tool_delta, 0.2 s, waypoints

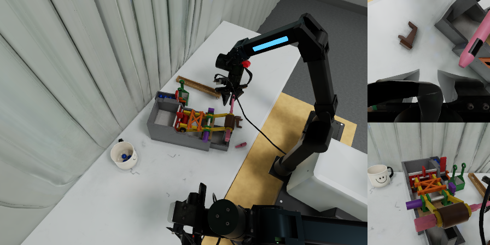R 191 800 582, -13 90 -42, -88 -30 -37, 32. L -35 593 73, -84 53 14, -17 -1 -99, 44. Camera 874, -1 86 52, 100 1 0

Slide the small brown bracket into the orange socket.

R519475510509502540499 L498500499499498499501
